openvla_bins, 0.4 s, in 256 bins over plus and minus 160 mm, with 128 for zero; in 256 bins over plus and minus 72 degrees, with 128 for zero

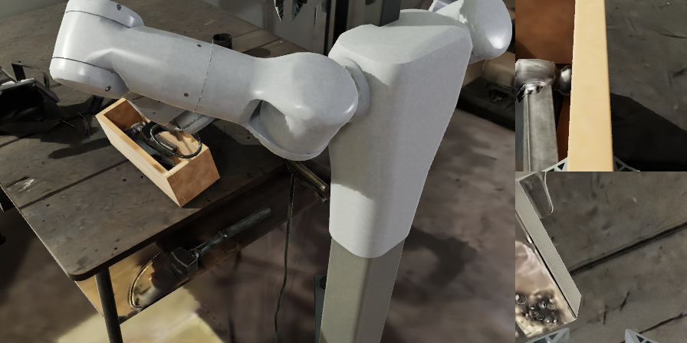R 72 -375 1314, -5 67 74, -96 16 -21, 23. L -214 -109 1235, -36 7 93, 74 -59 33, 14. Camera 1107, 0 -79 -62

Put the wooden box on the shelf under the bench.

128 128 128 128 128 128 70 126 115 116 130 130 126 0
